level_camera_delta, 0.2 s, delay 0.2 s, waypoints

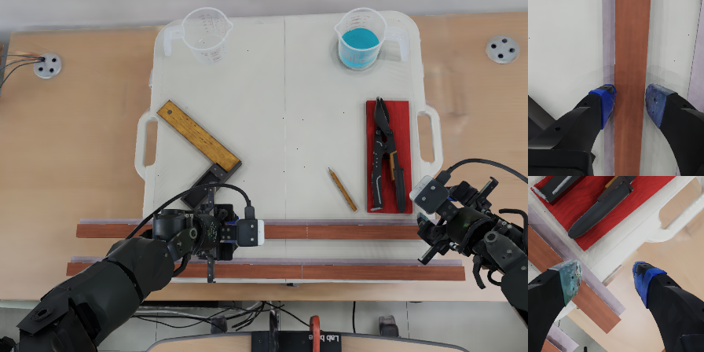R 224 823 176, -22 84 50, 66 -25 71, 41. L -116 872 143, 35 92 16, -1 17 -98, 25. Camera 887, -7 96 27, 100 7 0

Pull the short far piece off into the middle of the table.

R517496482491468486499 L500500500500501500475
